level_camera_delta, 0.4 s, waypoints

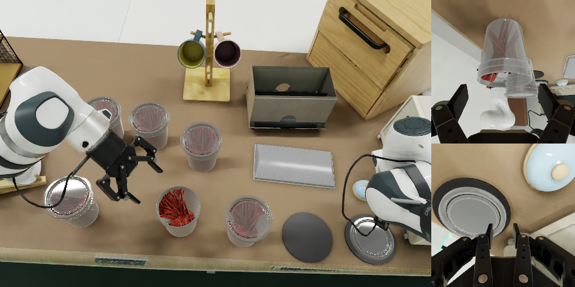R 484 817 276, 25 94 -23, 69 0 72, 35. L -129 704 312, 63 70 -34, 49 -1 87, 88. Camera 857, 3 85 53, 100 -4 0

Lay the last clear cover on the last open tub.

R499520498500500500499 L500499501500500500501
